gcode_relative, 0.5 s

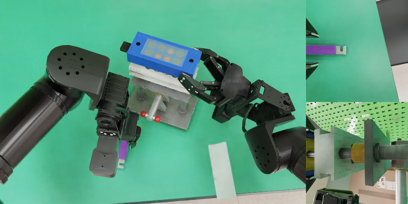R 557 -42 233, 38 86 34, -91 40 1, 62. L 456 114 63, 0 0 -100, 20 98 0, 40. Camera 150 52 831, 47 -2 -88, -5 -100 0

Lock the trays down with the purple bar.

T1 G91 G1 X-0.2 Y-0.2 Z-11.4 A0.0 B0.0 C0.0 S21.6
T2 G91 G1 X0.0 Y0.0 Z0.0 A0.0 B0.0 C0.0 S40.6
